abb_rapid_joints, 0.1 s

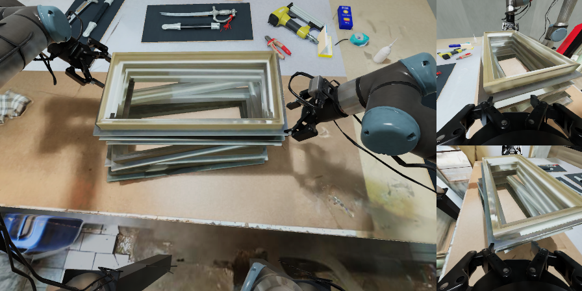R joints 63 -86 116 -111 -57 75, 514 -254 173, 14 54 -83, 97 -24 0, 88. L joints 95 -52 71 -90 -134 -63, 666 307 172, -18 -71 -68, -97 25 0, 88. Camera 199 -75 735, 38 3 -93, 4 -100 -2
T_ROB_R: MoveAbsJ [63.0,-85.9,115.9,-111.1,-56.8,74.5], vmax, fine, tool0;
T_ROB_R: g_MoveTo 87.6;
T_ROB_L: MoveAbsJ [94.8,-51.9,71.1,-89.9,-133.7,-63.1], vmax, fine, tool0;
T_ROB_L: g_MoveTo 87.6;

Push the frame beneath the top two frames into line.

T_ROB_R: MoveAbsJ [60.2,-82.6,118.4,-114.9,-57.3,71.2], vmax, fine, tool0;
T_ROB_L: MoveAbsJ [96.8,-48.4,70.9,-91.5,-133.0,-60.8], vmax, fine, tool0;
